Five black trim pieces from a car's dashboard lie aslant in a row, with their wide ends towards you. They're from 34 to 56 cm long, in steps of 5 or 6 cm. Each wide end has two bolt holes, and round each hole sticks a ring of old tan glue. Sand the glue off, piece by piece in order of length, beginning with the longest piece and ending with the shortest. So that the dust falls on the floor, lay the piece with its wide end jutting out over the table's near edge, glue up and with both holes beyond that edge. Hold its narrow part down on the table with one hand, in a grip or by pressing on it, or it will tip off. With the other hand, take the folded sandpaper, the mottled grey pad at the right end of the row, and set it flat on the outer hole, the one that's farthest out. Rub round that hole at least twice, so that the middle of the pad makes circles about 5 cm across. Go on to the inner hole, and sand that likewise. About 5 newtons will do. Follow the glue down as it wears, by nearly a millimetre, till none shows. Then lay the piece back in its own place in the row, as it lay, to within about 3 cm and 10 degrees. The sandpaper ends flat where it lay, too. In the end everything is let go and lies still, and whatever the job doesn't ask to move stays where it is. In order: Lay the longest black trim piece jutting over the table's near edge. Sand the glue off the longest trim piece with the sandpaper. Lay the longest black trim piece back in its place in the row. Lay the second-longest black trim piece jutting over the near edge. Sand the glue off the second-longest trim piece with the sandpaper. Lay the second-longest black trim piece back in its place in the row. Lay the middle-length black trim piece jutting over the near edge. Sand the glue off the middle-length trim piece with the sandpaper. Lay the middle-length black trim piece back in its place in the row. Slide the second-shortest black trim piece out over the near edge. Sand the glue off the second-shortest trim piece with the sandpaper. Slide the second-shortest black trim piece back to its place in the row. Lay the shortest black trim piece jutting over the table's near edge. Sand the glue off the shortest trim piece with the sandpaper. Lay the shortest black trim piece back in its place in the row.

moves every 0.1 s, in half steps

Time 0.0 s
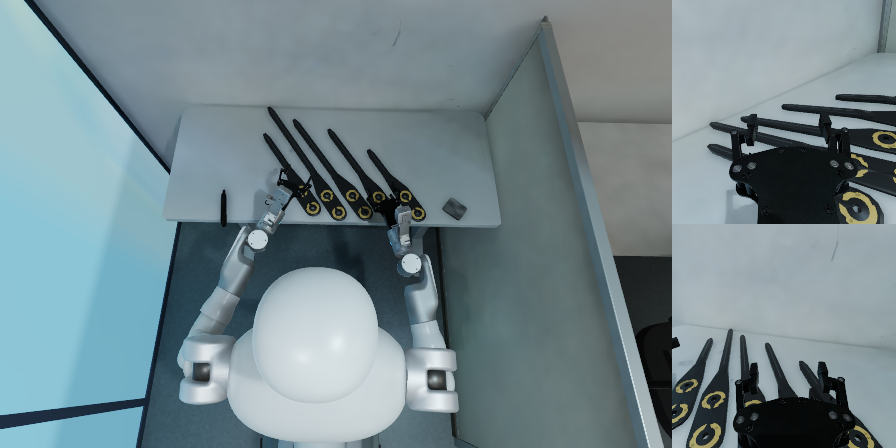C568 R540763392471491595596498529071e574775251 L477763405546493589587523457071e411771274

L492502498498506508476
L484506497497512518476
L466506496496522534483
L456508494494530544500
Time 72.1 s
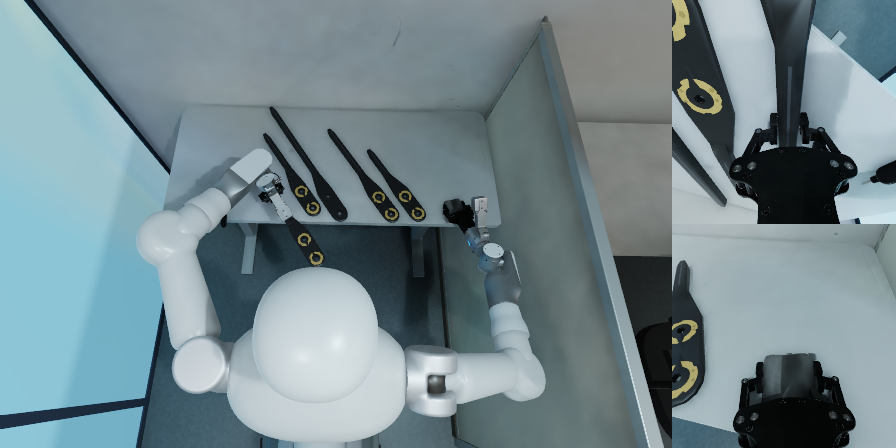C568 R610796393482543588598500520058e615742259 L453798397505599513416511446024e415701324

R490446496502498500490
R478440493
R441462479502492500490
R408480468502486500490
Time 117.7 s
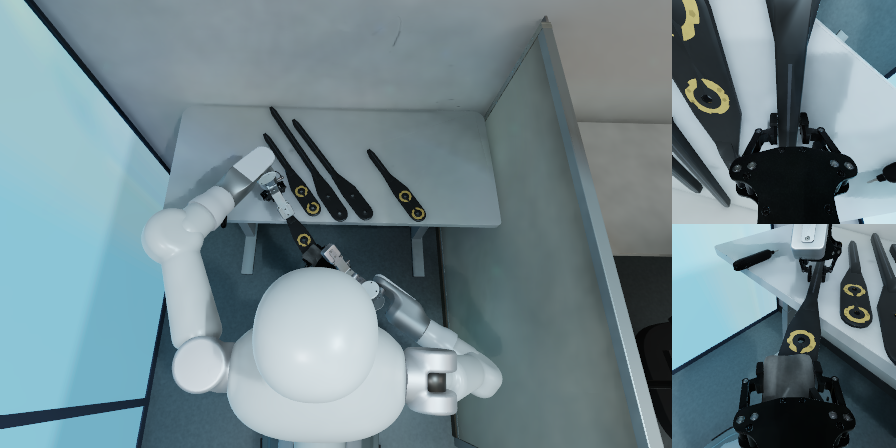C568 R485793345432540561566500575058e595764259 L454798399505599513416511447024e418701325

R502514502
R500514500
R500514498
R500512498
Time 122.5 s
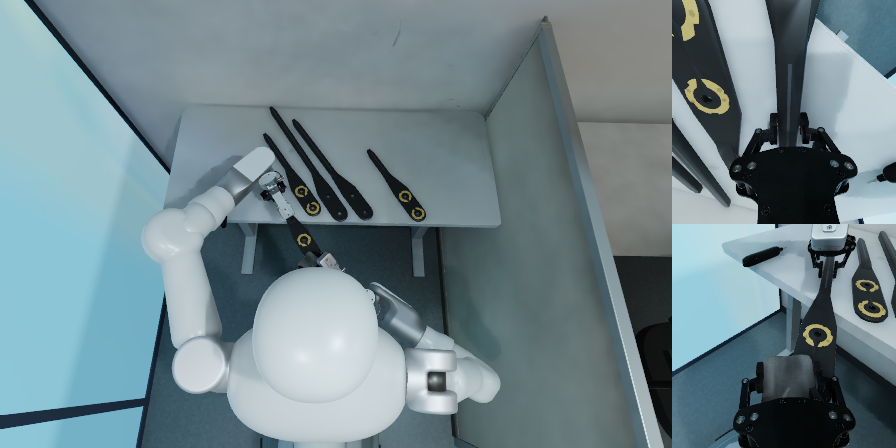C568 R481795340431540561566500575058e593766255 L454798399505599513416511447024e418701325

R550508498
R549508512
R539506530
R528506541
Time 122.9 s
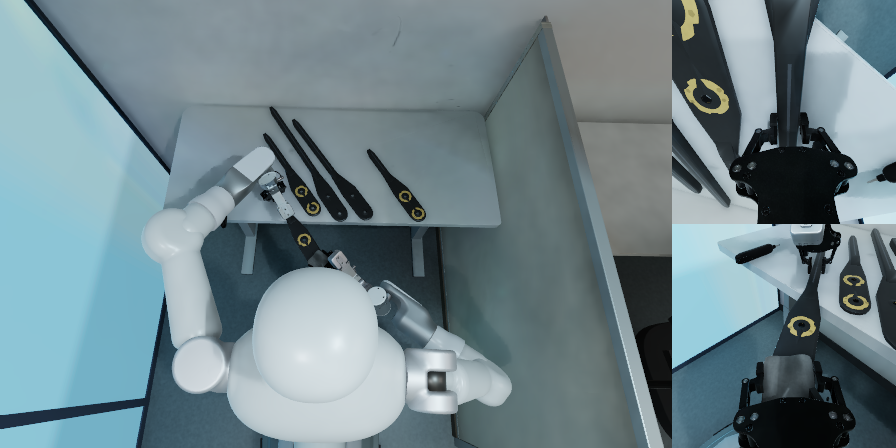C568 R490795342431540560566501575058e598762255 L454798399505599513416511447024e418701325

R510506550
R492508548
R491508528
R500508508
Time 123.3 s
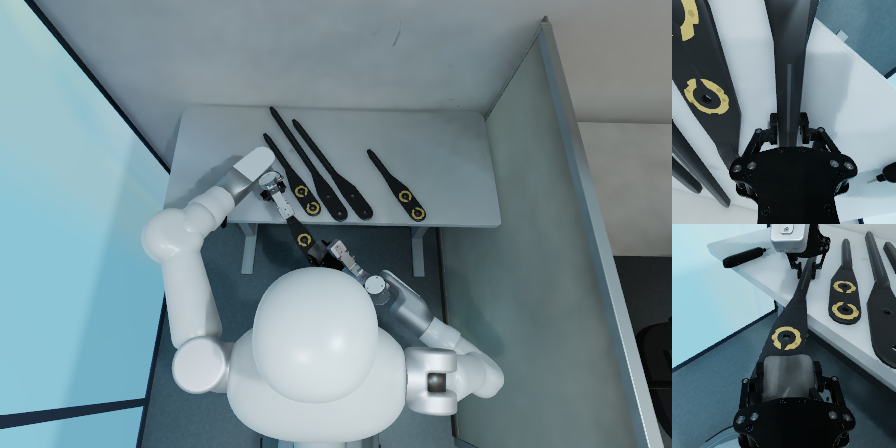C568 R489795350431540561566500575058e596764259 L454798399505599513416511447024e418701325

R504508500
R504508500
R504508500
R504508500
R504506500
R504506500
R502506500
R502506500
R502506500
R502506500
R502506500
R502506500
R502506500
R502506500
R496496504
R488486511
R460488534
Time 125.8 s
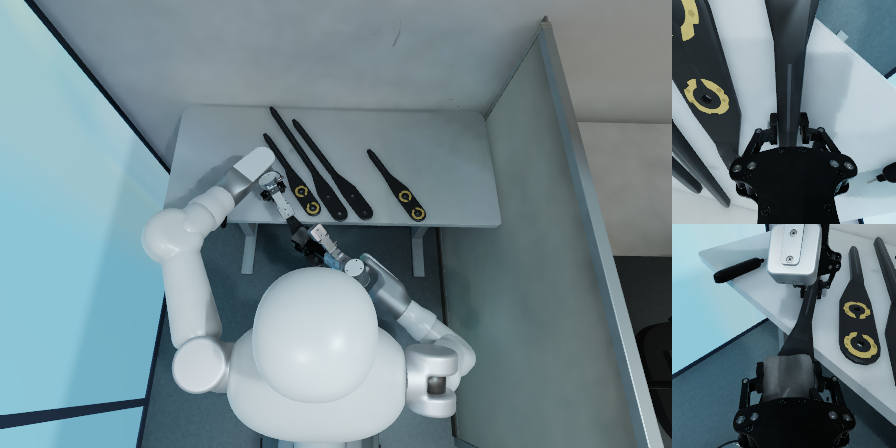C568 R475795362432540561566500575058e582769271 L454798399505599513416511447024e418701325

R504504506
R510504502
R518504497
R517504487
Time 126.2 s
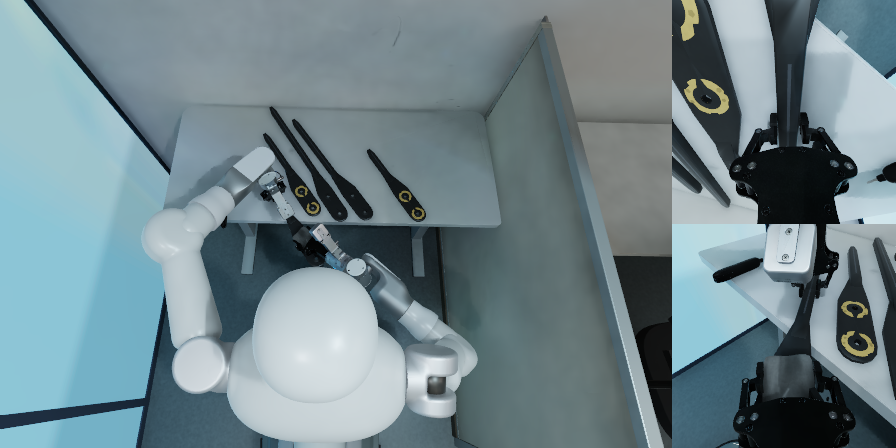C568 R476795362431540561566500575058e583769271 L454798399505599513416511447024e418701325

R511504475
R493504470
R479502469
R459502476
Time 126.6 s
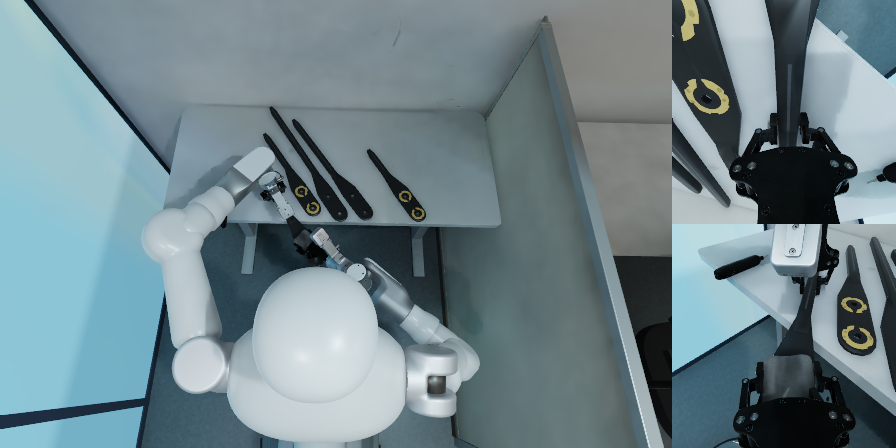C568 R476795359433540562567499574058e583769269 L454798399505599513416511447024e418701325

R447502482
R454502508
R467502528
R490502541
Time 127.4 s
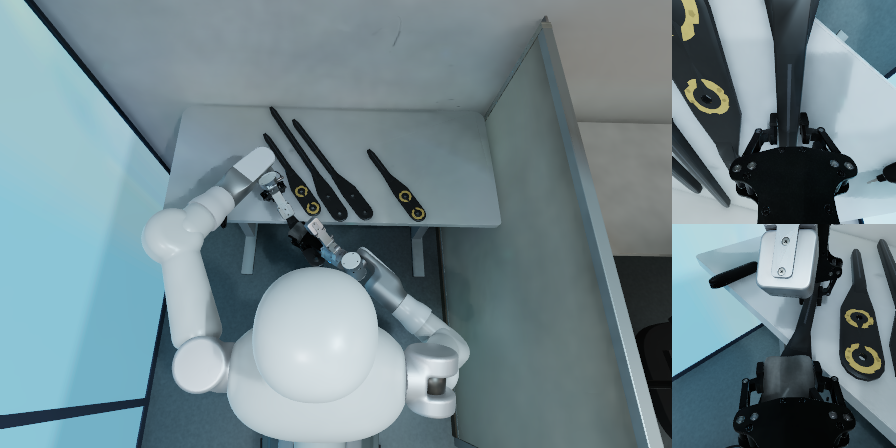C568 R473795367431540560566500575057e579769275 L454798399505599513416511447024e418701325

R554504497
R543504474
R528504459
R508504452
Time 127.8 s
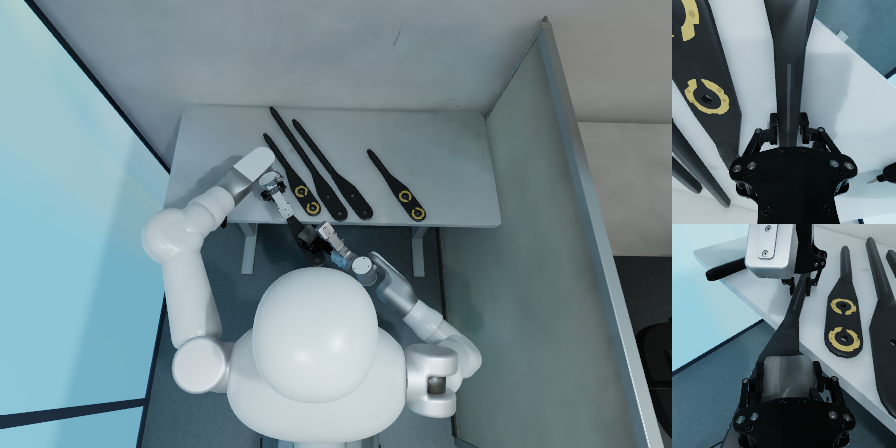C568 R481795363432540561567499575057e585768270 L454798399505599513416511447024e418701325

R492504448
R470504455e485514475
R454502462e471518485
R445502479
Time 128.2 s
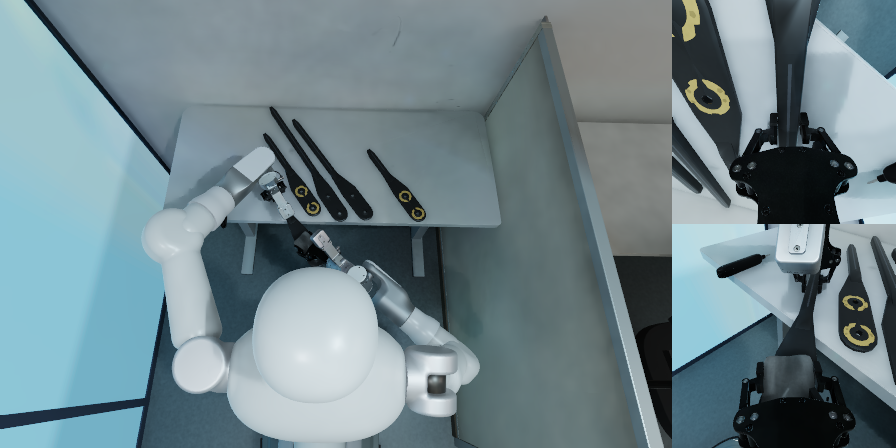C568 R476795357433540562567499574057e583770267 L454798399505599513416511447025e418701325

R444502495
R457502520
R470502533
R490502543
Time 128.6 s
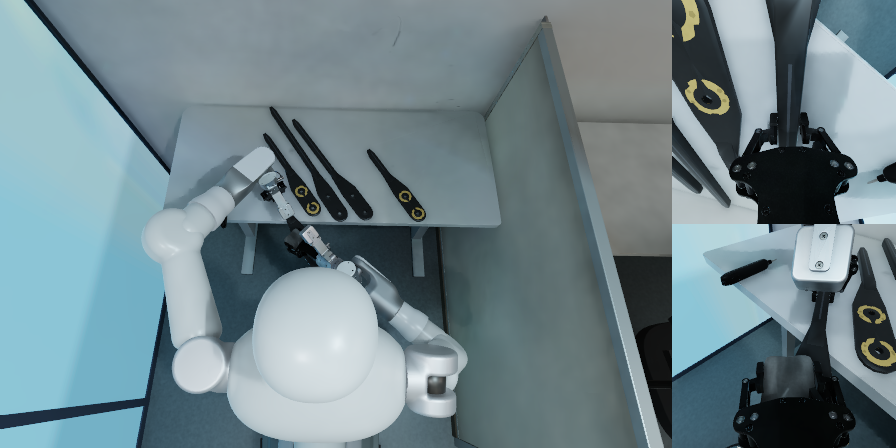C568 R468795361431540561566500575058e577771271 L454798399505599513416511447024e418701325

R506502544
R528502539
R544502534
R555504515
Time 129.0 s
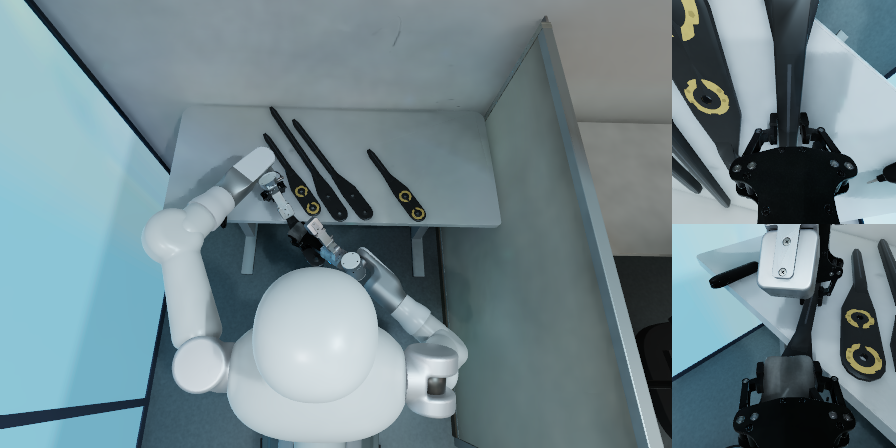C568 R473795367431540560566500575057e578770274 L454798399505599513416511447024e418701325

R556504497
R543504474
R528504459
R508504452
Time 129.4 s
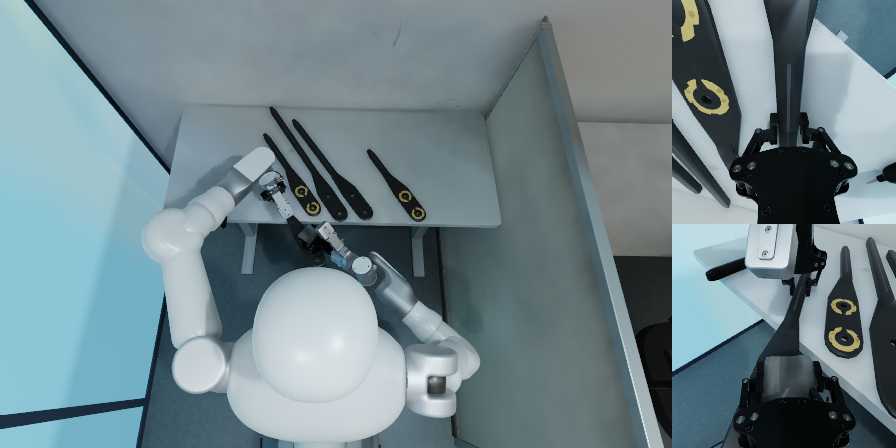C568 R480795363432540561567499575057e584769269 L454798399505599513416511447024e418701325

R492504448
R470504455
R454502462
R445502479
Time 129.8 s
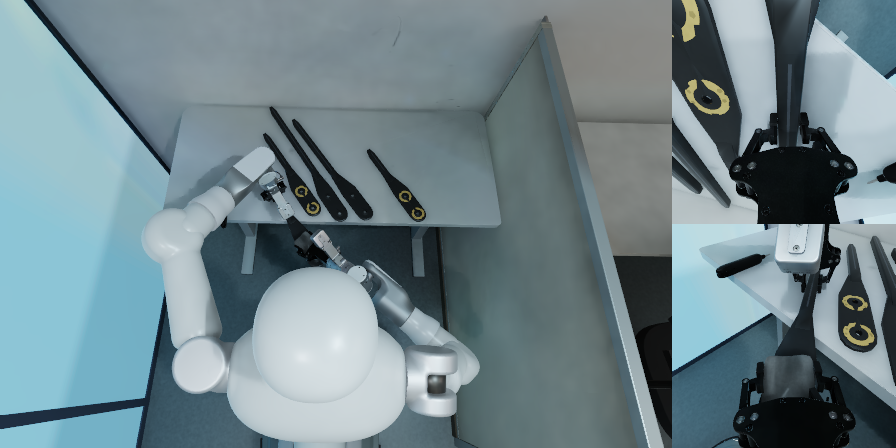C568 R476795357433540562567499574057e583770267 L454798399505599513416511447025e418701325

R444502495
R457500520
R468500534
R490500543
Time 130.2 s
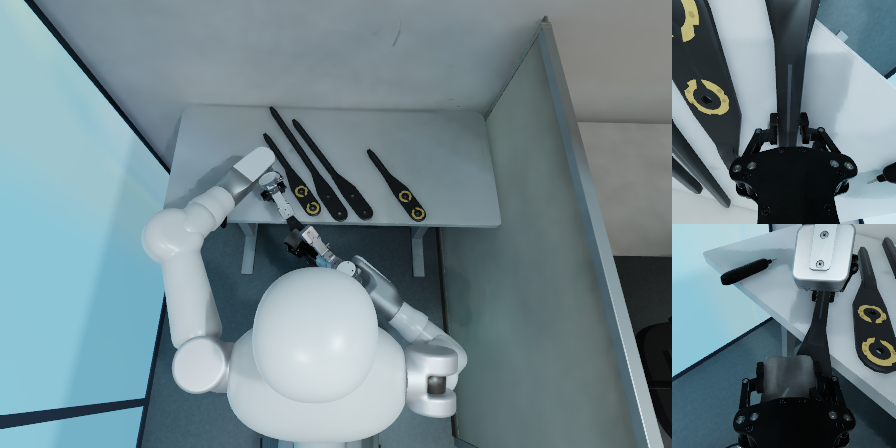C568 R468796361432541560566500575057e576771271 L454798399505599513416511447024e418701325

R506500546
R530502541
R544502534
R553498514
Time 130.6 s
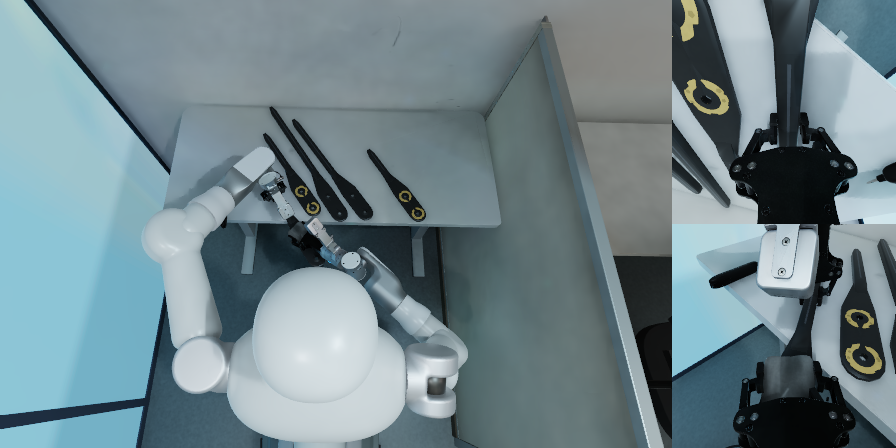C568 R472795367431540560565501576057e577770275 L454798399505599513416511447024e418701325

R556494497
R534496492e519500479
R508498496e501504488
R498498496
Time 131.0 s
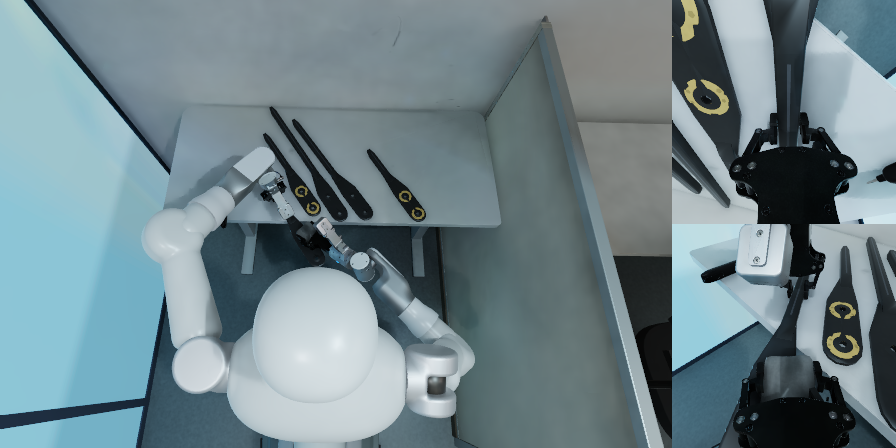C568 R479795367432541561566500575057e581769272 L454798399505599513416511447024e418701325

R498498496
R498498498
R498498498
R498498498
R498498498
R498498498
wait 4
R498494500
R498492500
R500472502
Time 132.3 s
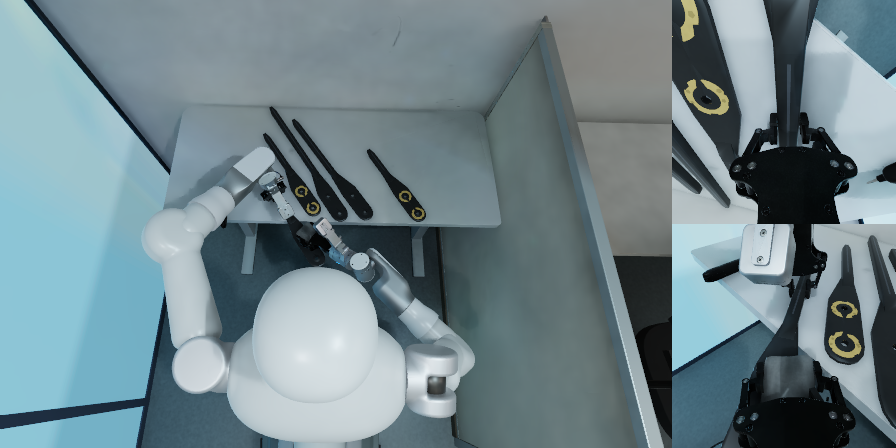C568 R479795366432542560566500575057e582769271 L454798399505599513416511447024e418701325

R500454504
R529452515502506502490
R555466519502508500490
R597484525502514500490 L500498500500500500523
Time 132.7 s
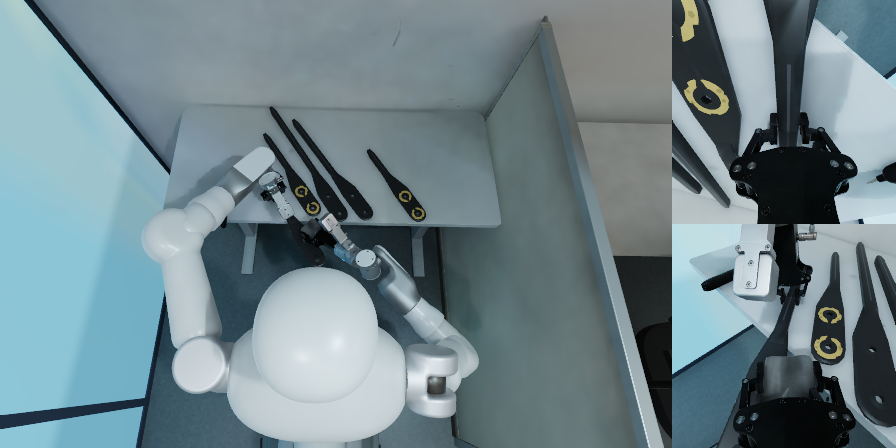C568 R486788368434541562569501573057e585767270 L454798398505599513416511447026e418701325

R624490530502516500490 L500496500500500500523
R642498531500518498490 L500494500500500500518
R642494533502520500490 L498494500500500500505
R644494533502520500490 L498476502
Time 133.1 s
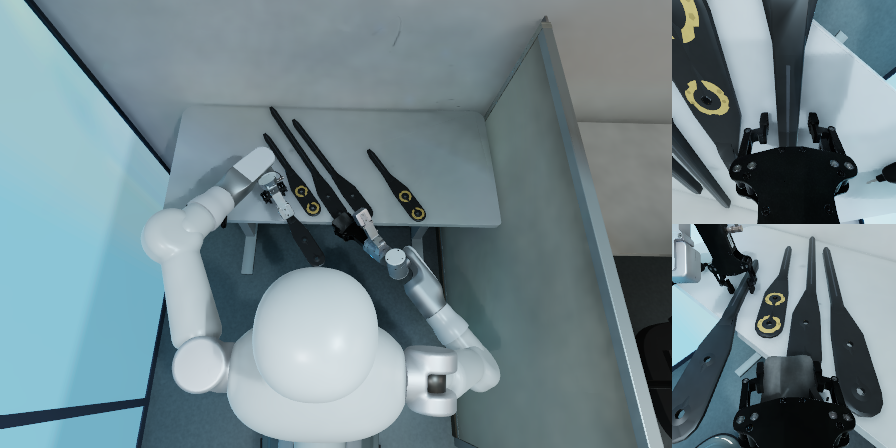C568 R513788374442541570577501563057e597762263 L454798398505599512416510447046e417700325

R644496531500518500490 L498458502
R646496533500518498490 L490442502
R646498533502520498490 L478438501500500502500
R646498533502520498490e527476471 L442446499498500506500
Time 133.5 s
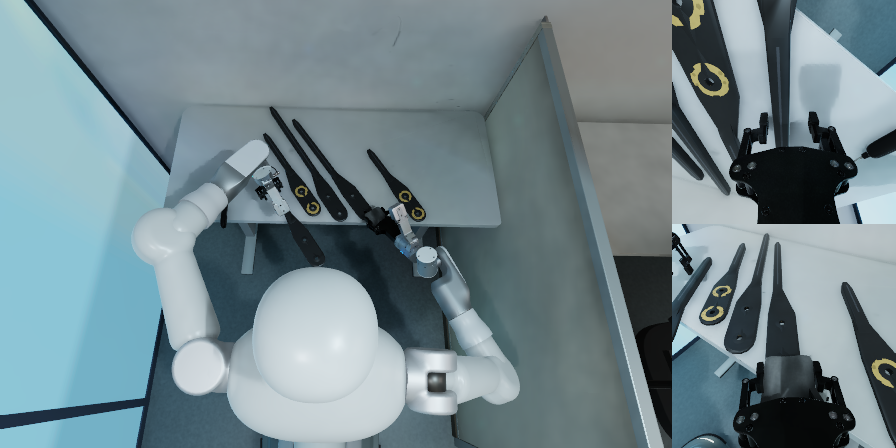C568 R541788379451542577585500553057e606755257 L450788397503599511415508448046e414695323

R646500531500520500490e521478477 L416456496496500506500
R646496533500520500490 L392462493496498508500
R648496531500518498490 L388460493496496510500
R646494531502518498490 L414468494496498508500
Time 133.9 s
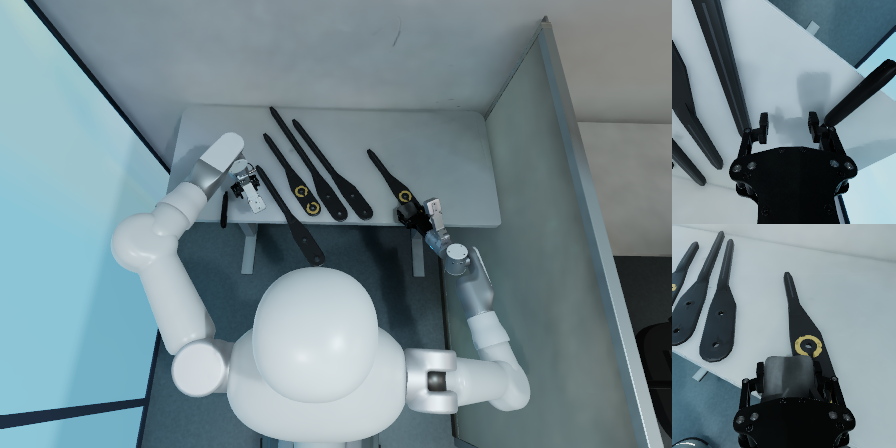C568 R569788385462543582591501542057e610750254 L430782395497600507415501447046e407692319

R648494533502520498490 L442476499
R646494531502520500490 L472486501
R646490533502520500490 L488490503
R630496530502518498490 L498494502
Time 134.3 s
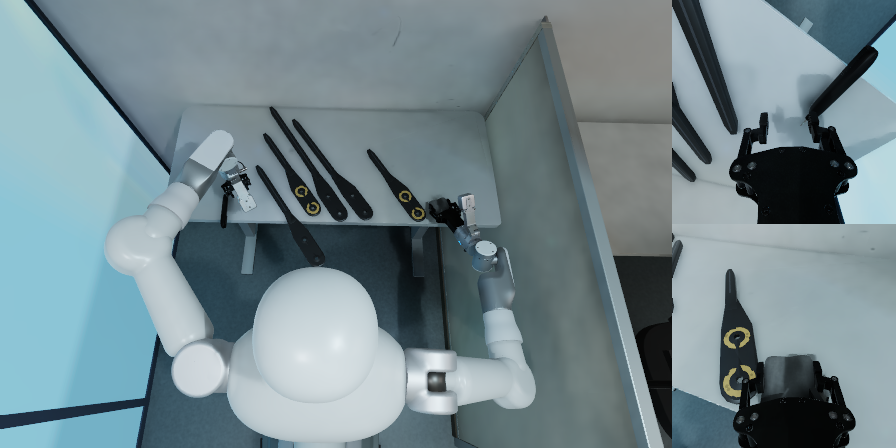C568 R597789391473543586595501530057e612747255 L425780395496600507415501447046e404691318

R613498529502516498490 L498494502
R569520519502508500490 L498494502
R533538510 L498494502
R508542504 L500496502
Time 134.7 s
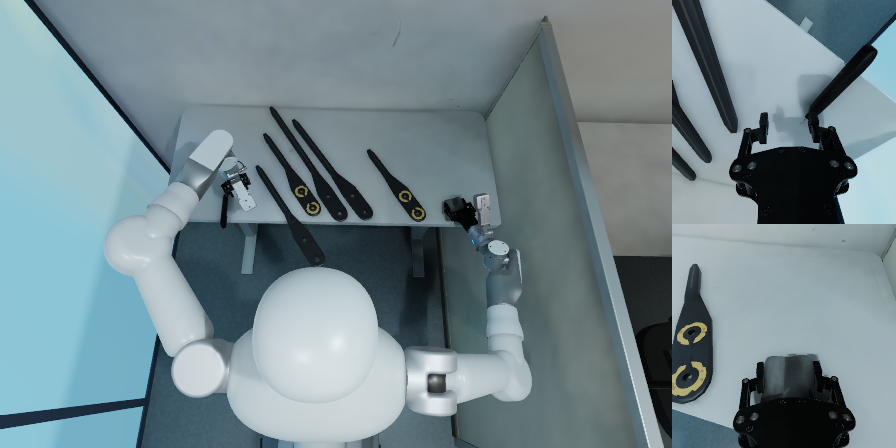C568 R610795393477543587597500525057e611748259 L425779395496600507415501447046e404691318

R504530504
R500512506502502500514
R500504502500502500514
R500502502500500500511
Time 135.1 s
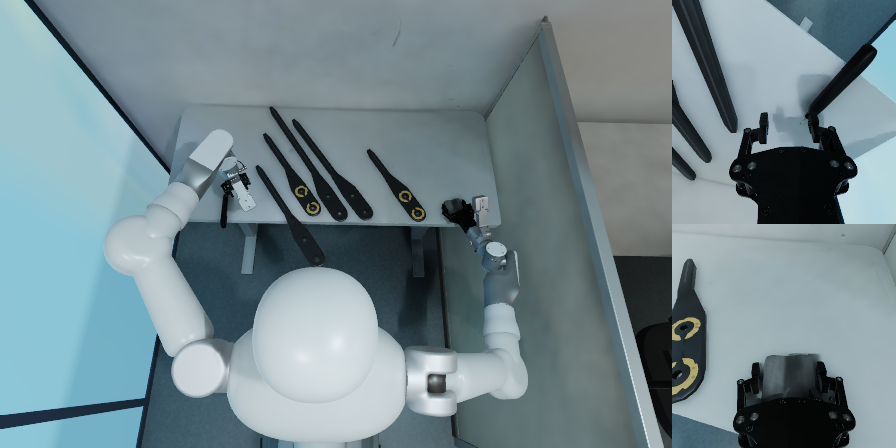C568 R610797394478543588597500525068e610750260 L425779395496600507415500447046e404691318

hold
hold
hold
hold
R500478500
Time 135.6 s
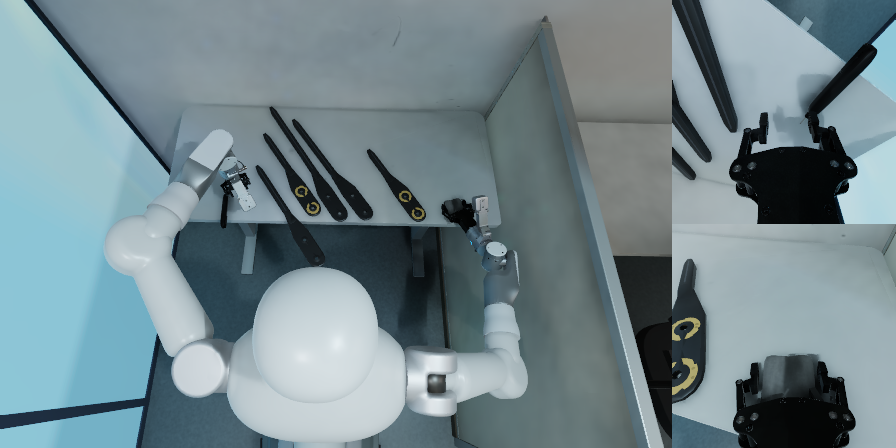C568 R610797394478542588597500525070e610750260 L425779395496600507415500447046e404691318

R500458500
R490446500502500498472
R474450499500500498472
R432470493500496500481
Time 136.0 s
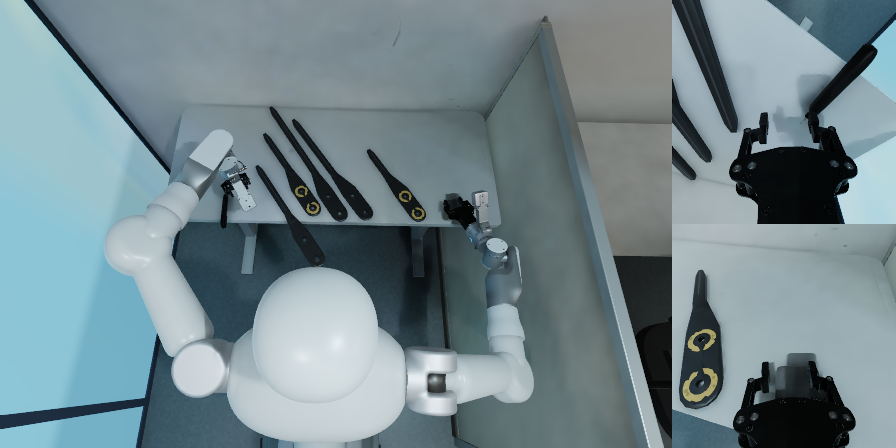C568 R605789393477543587597500525045e612748258 L425779395496600507415501447046e404691318

R399486489500494500500
R373500484498492500500
R363500484498490500500
R359498483500490500500
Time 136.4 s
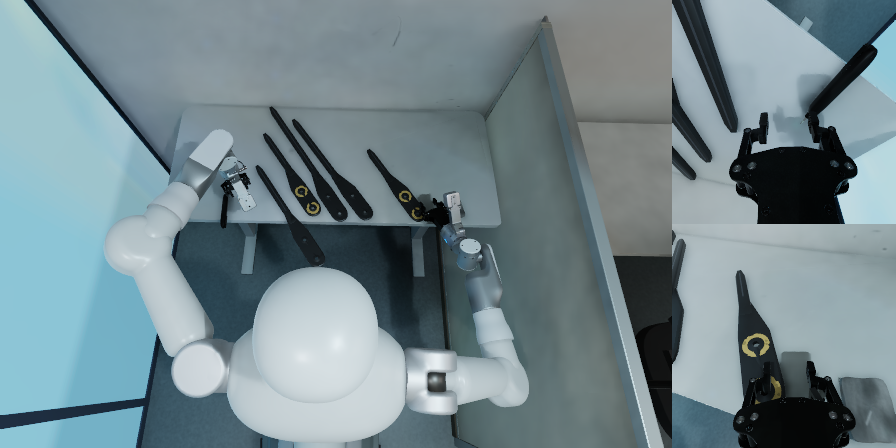C568 R581789391473545585595500530042e609751256 L425779395496600507415501447046e404691318

R359498483500490500500
R359500483498490500500
R359496485498490500500
R359492487500490500500
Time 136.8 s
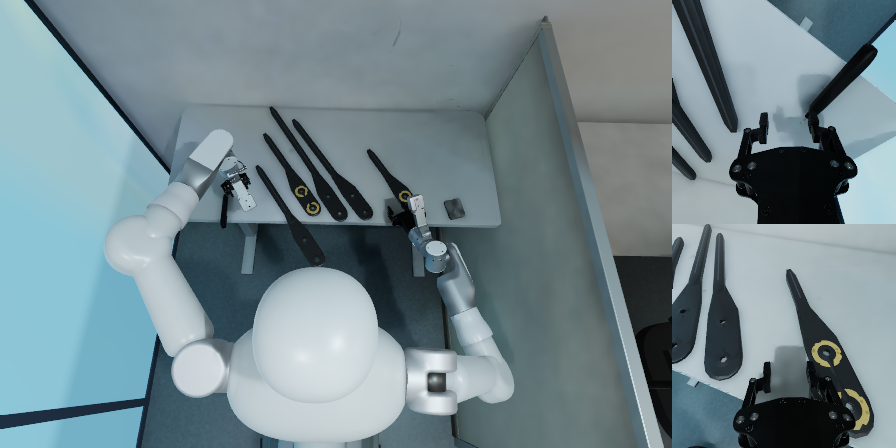C568 R556790387469547583594500535042e604757257 L425779395496600507415501447046e404691318

R359494487500490500500
R359494487500490500500
R361494487500490500500e433544529
R361494487500490500500e427542529
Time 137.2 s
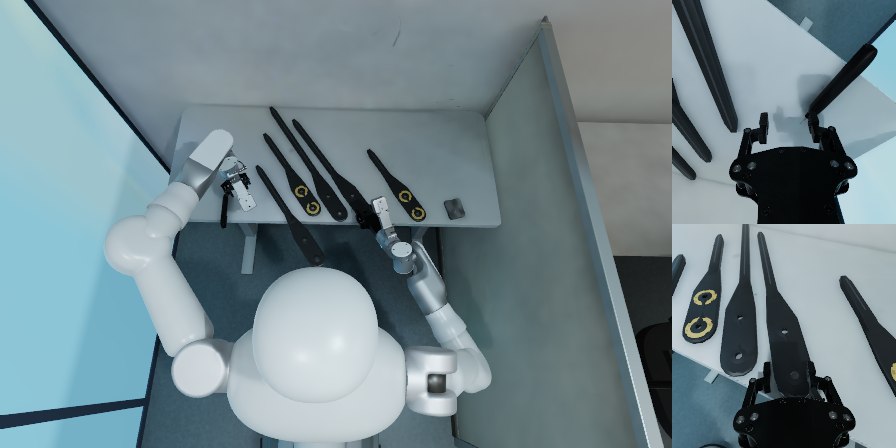C568 R525790384464548580591499542042e591766264 L425779395496600507415501447046e404691318

R359494485498492502500
R359494485498492502500
R361496487500490500500
R363498486500490500500
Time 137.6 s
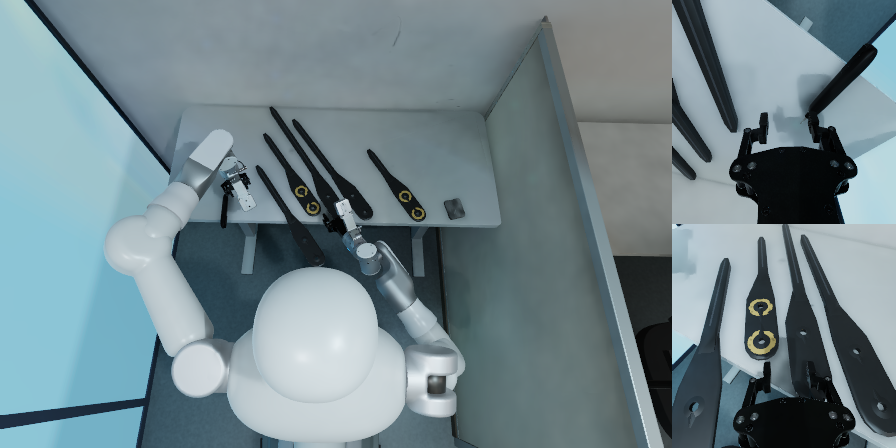C568 R501790381459549577588500547042e577772270 L425779395496600507415501447046e404691318

R363498486498492500500
R369498486498492500500
R375496488498492500500
R410498492
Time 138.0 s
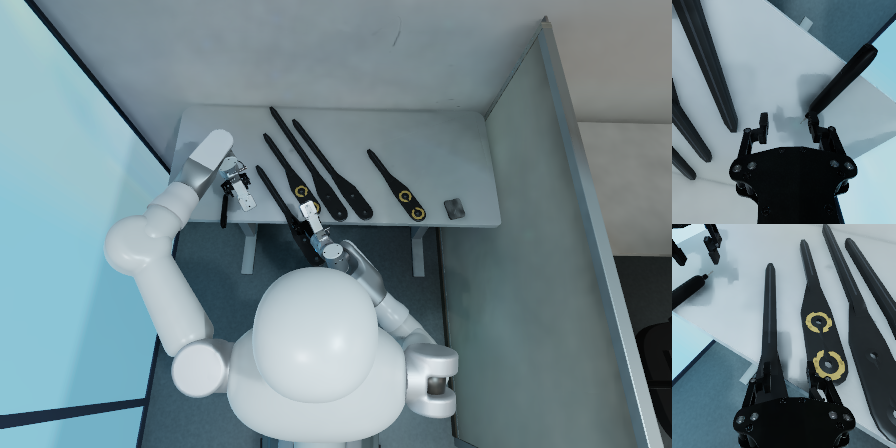C568 R472790378455550574585501552042e560774276 L425779395496600507415501447046e404691318

R436498495500496500500
R474500499
R494496502
R504498504
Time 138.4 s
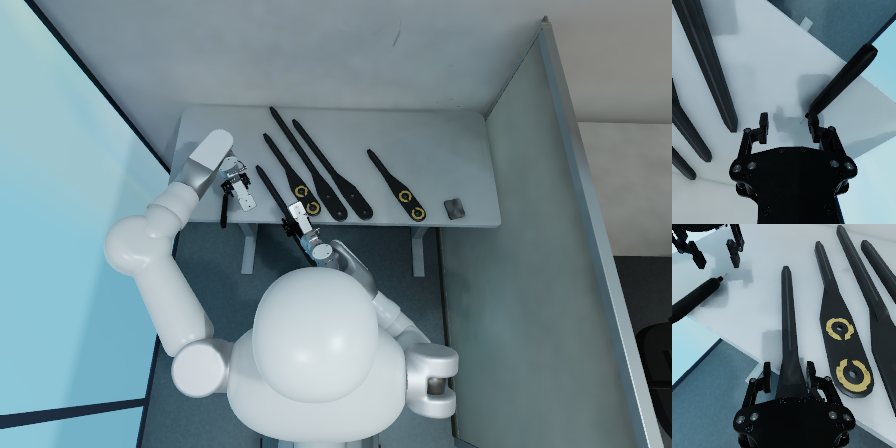C568 R466790377453550573584501554042e555773278 L425779395496600507415501447046e404691318

R504498504
R504498504
R502498504
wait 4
R493508516
R483516531
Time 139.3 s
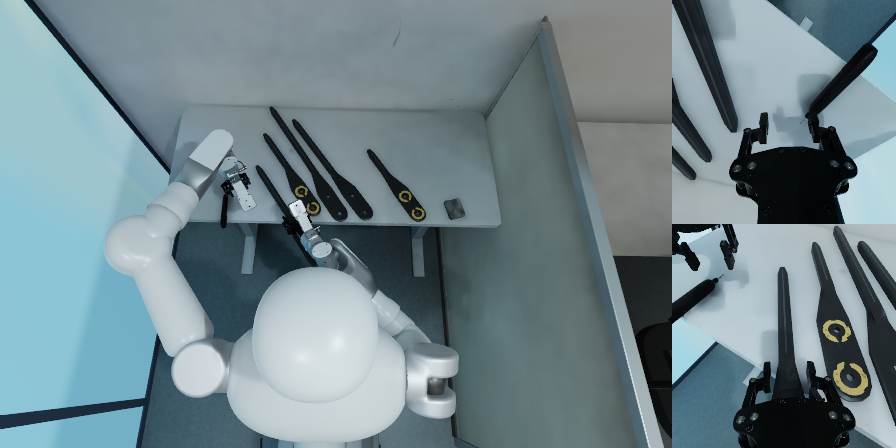C568 R466791380454550573585500553042e554773279 L425779395496600507415501447046e404691318

R474522537
R472526539
R477528529e494480538
R483528519e504482532
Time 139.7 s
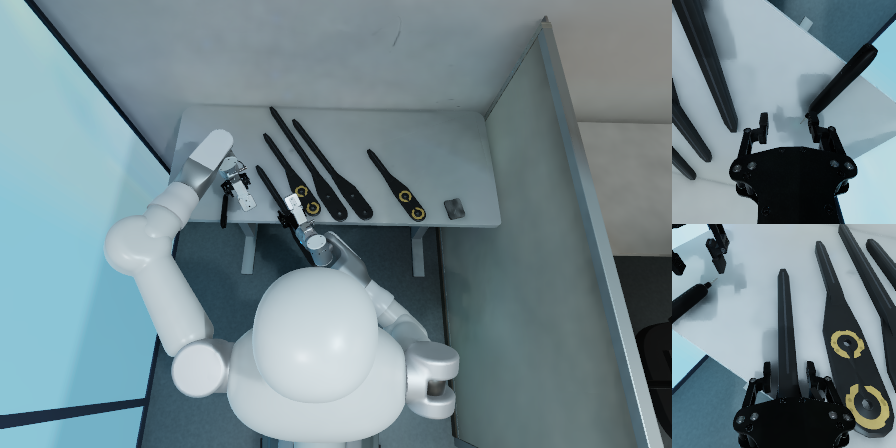C568 R461796387454550573585501553042e551770285 L425779395496600507415501447046e404691318

R494520510500498498469
R498510502500498498469
R496504496500498500479
R498504496500498500488
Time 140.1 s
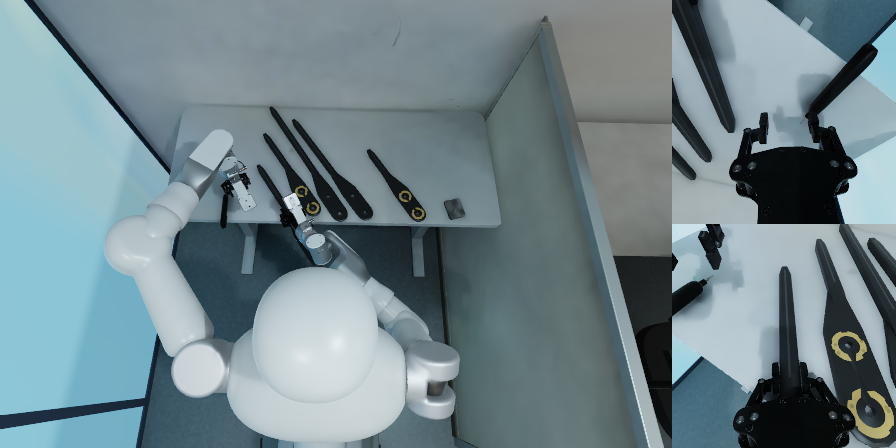C568 R461798388454550573585500553024e552769287 L425779395496600507415501447046e404691318

R498504496500498500488
R498504496498498500488
R498504496
R498502496
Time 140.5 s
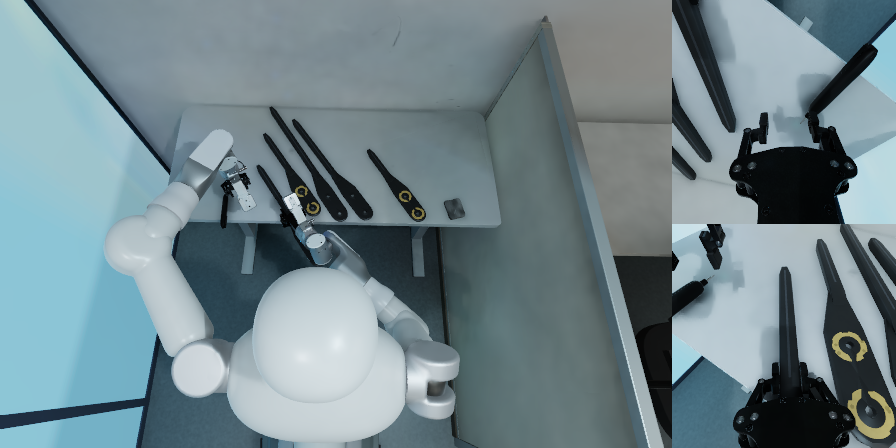C568 R461798388453550573584500554024e552769287 L425779395496600507415501447046e404691318

R500502496
hold
hold
hold
R500482500
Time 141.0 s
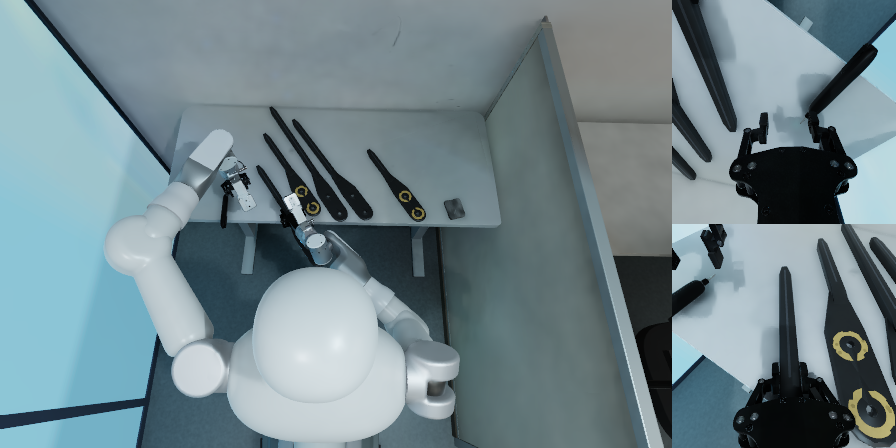C568 R461798387453551572584501554024e552769287 L425779395496600507415501447046e404691318

R500460500
R513444511
R523434525506502502490
R558456545506504500490e543480530
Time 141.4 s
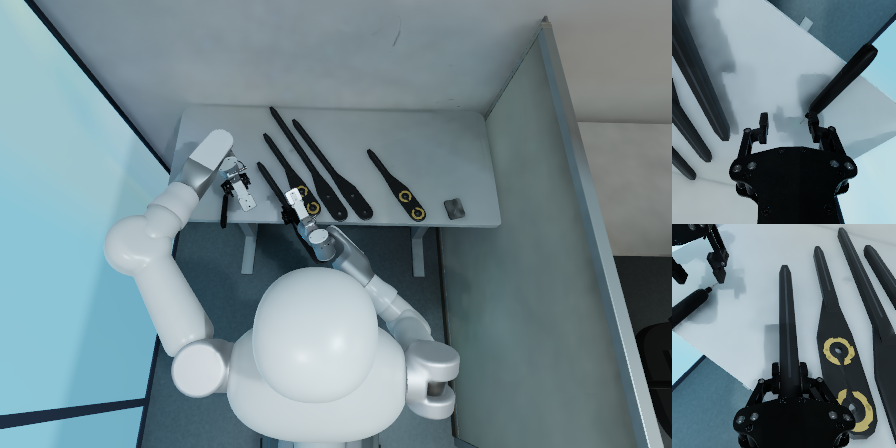C568 R464791388453552571584501555024e555767289 L425779395496600507415501447046e404691318

R583474560e562474533
R612484579
R616484581
R624486586
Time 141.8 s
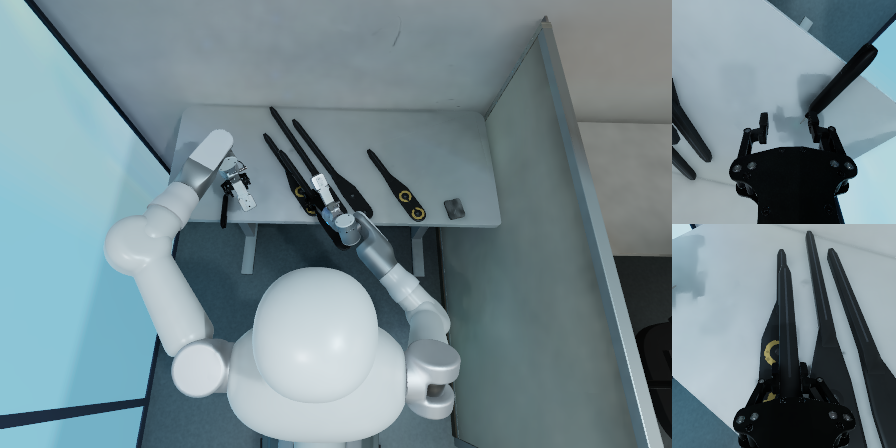C568 R485790401453551572584501554024e568762294 L425779395496600507415501447046e404691318

R622484584
R622484584
R622484584
R620484582
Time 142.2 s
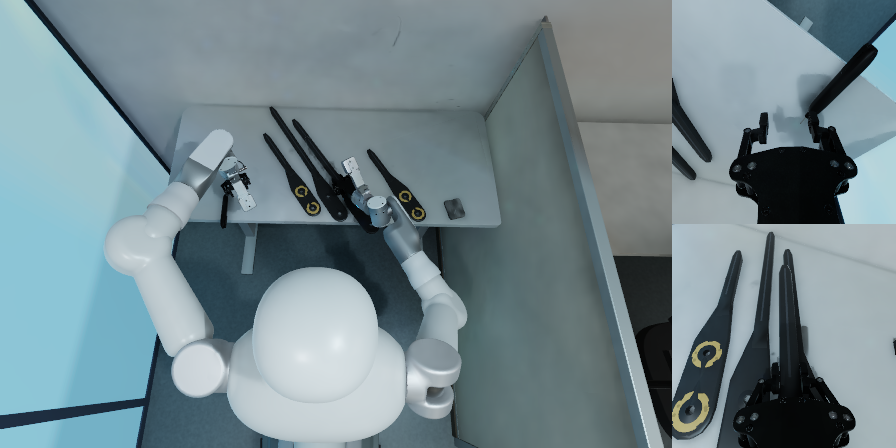C568 R505790414453551572584501554024e576756298 L425779395496600507415501447046e404691318

R620484582
R595490566
R570500551
R531516527
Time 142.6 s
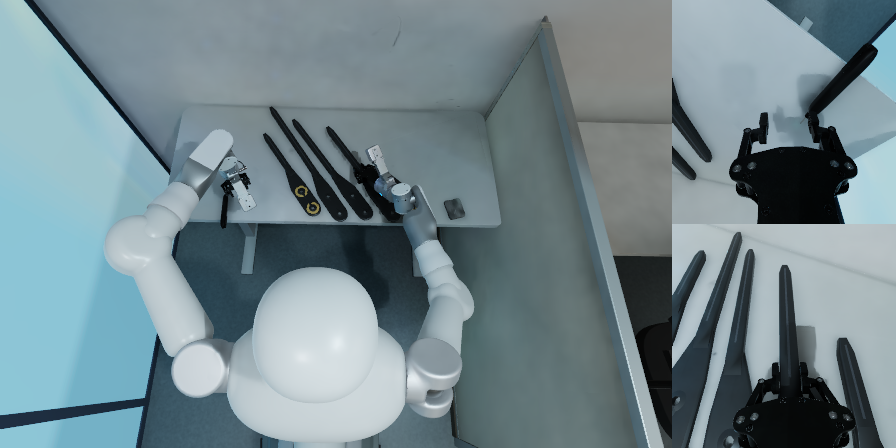C568 R526792427454551573585500553024e579749303 L425779395496600507415501447046e404691318

R511524514
R492514504
R494500504
R494490504
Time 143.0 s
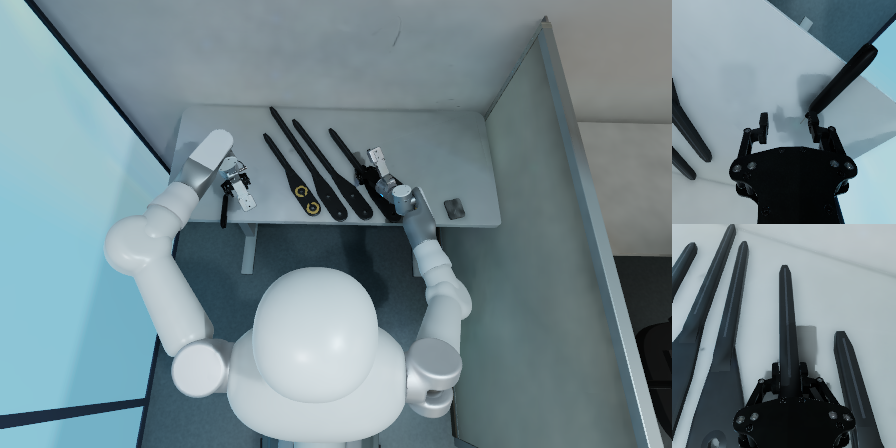C568 R527796428454551573585500553024e578749304 L425779395496600507415501447046e404691318

R494488504
R494488504
R496488506
R496490504
R498494504
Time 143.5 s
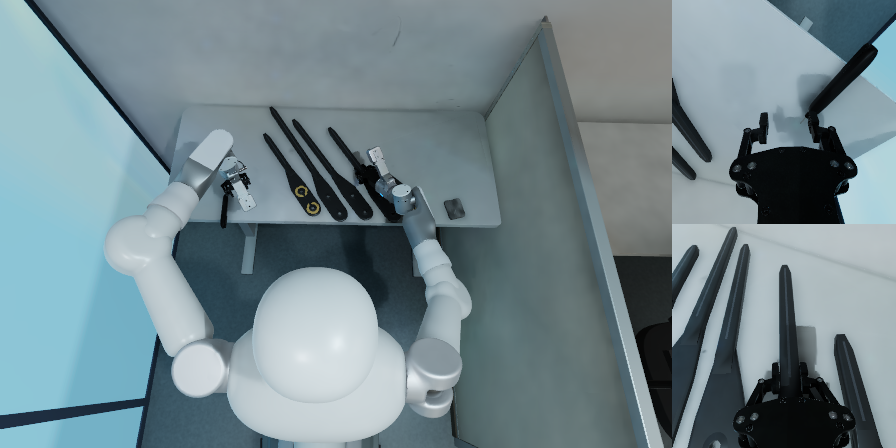C568 R526795428454550573585500553024e578749304 L425779395496600507415501447046e404691318

R498496502
hold
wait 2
R500512500
R500526500
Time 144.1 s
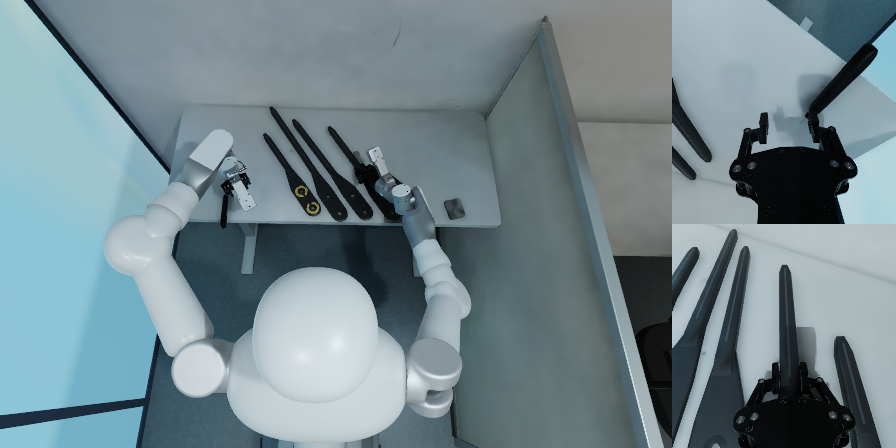C568 R526795429454550574585499553024e577749304 L425779395496600507415501447046e404691318

R500524498498502500519
R498516496498500500519
R500506498498500500515
R502508496
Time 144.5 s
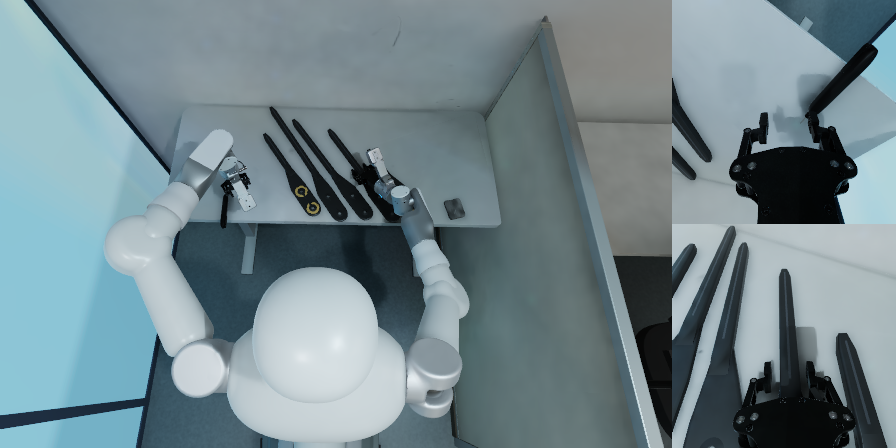C568 R526797429454550574585500553041e577749304 L425779395496600507415501447046e404691318

R500506496
R500506496
R502506496
R500506498
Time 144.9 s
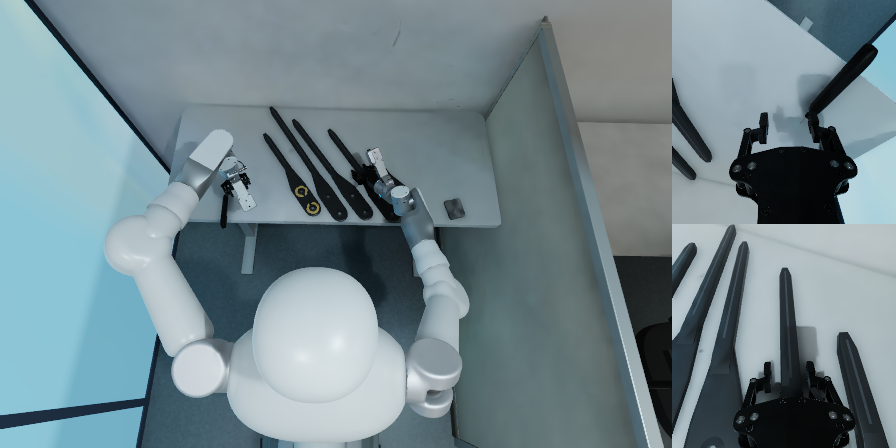C568 R526797428454550573585500553041e577749304 L425779395496600507415501447046e404691318

R502504498
hold
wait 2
R500480500
R500460500
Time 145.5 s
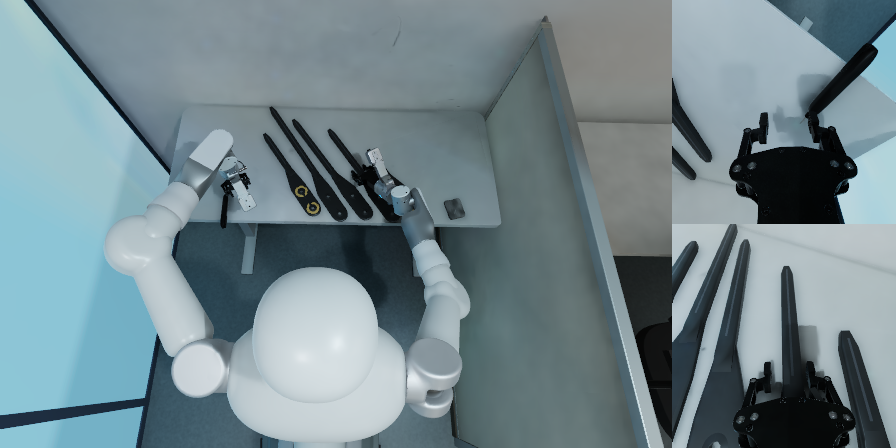C568 R525796427454551572585501553042e578749303 L425779395496600507415501447046e404691318

R514448497502502500529
R528448493504504500529
R561472471504508500519
R584490454502510500505
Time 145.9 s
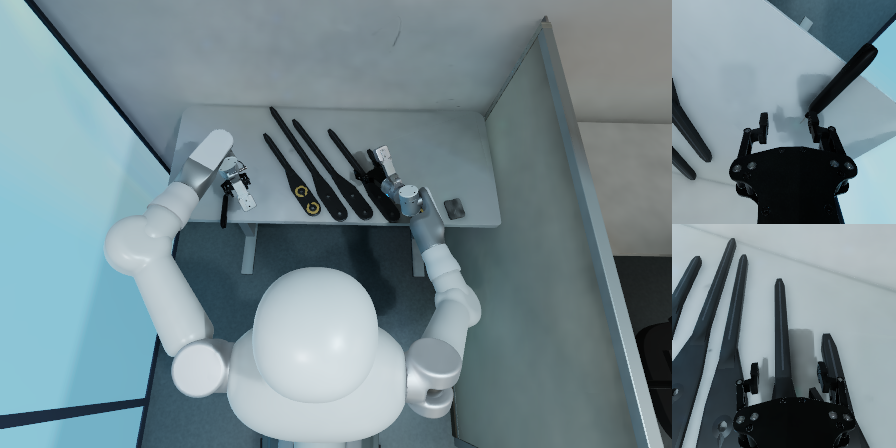C568 R533788423456550575586500551070e586749298 L425779395496600507415501447046e405691318

R609504441500512500500 L515504515506498502500
R617500436502512502500 L529506531512498501500
R623502434502512500500 L561514559524498503500
R621502432502512500500 L580520580532496504500
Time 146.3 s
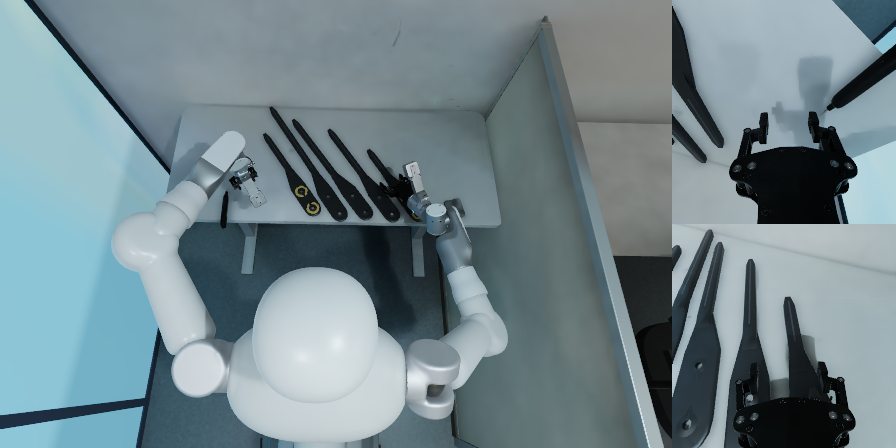C568 R556788410461549578590501544070e601749282 L433780405494598521417506445046e409692320

R621500432504514500500 L600524589536498504500
R625502432502514498500 L601526593538498504500
R621504432502512498500 L598526589536498502500e577554528
R621502432502512500500e540468418 L596526586534496502500e587564524
